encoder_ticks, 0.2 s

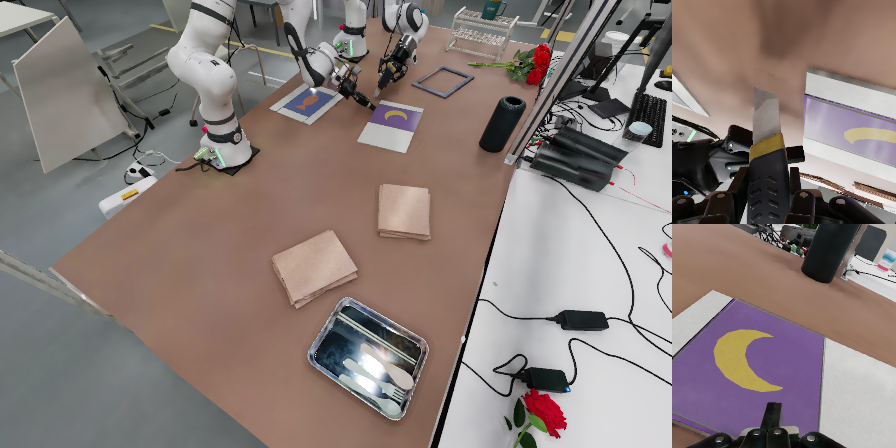R joints 81 38 -11 -117 -96 130 126, 366 4 49, 89 8 -44, 28 -87 40, 0. L joints -33 19 5 -142 -100 121 -45, 349 143 97, -11 -88 -47, 94 7 -34, 33. Camera 819 -1102 767, -30 51 -80, 87 50 -1
2965,2479,1925,716,958,3523,3482,0,1668,2266,2104,434,915,3424,1537,33

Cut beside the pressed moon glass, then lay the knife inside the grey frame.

2980,2546,1921,776,897,3507,3534,0,1668,2303,2099,476,901,3426,1514,0
